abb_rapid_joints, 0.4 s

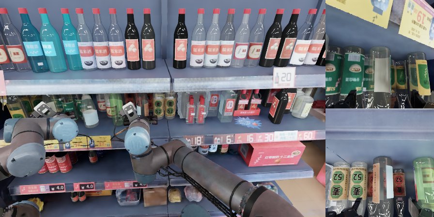R joints 112 -124 137 -175 -117 9, 367 -142 119, 96 -11 -26, 12 99 1, 78. L joints 22 -126 119 -65 -16 -107, 439 257 120, 86 45 -25, -46 89 0, 87. Camera -360 -105 538, 87 -17 -46, -19 -98 0
T_ROB_R: MoveAbsJ [111.7,-124.0,136.5,-175.1,-117.2,9.1], vmax, fine, tool0;
T_ROB_R: g_MoveTo 77.7;
T_ROB_L: MoveAbsJ [22.4,-126.3,118.9,-65.0,-16.1,-107.3], vmax, fine, tool0;
T_ROB_L: g_MoveTo 87.4;

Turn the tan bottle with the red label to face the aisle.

T_ROB_R: MoveAbsJ [93.5,-126.9,137.3,-172.1,-93.0,1.5], vmax, fine, tool0;
T_ROB_R: g_MoveTo 77.2;
T_ROB_L: MoveAbsJ [28.3,-130.1,129.6,-104.3,-18.0,-70.6], vmax, fine, tool0;
